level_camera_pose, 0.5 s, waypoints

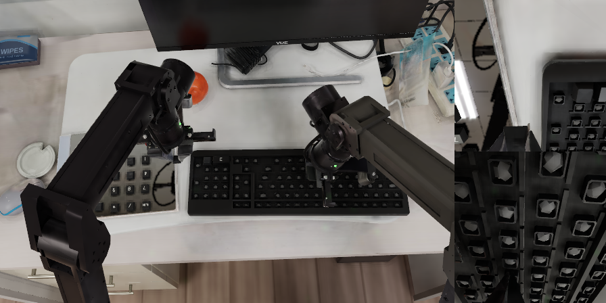R 97 843 312, -24 97 0, -2 0 -100, 0. L -166 805 342, -1 100 -8, 100 1 1, 16. Camera 867, -7 91 40, 100 8 0
R524711328476597500498500400000 L458701335499600492600501501016

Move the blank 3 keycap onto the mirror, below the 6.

R524713327475597499499498400000 L437702338499600495600501502000
